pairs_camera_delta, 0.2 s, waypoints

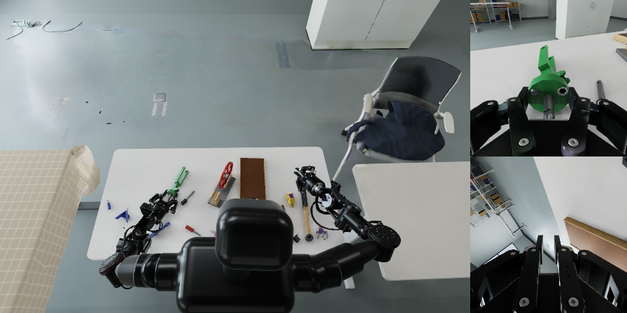R 298 71 1265, -33 -40 86, -32 90 30, 17. L -323 190 1344, 34 -58 74, 93 32 -18, 54. Camera 1267, 2 -54 -84

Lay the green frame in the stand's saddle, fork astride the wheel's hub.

R: position x=+0 y=+0 z=+0 rotation rx=+0.0 ry=-0.1 rz=-0.1 grip=-1 | L: position x=+1 y=-15 z=-24 rotation rx=-0.1 ry=+0.2 rz=+0.0 grip=-40
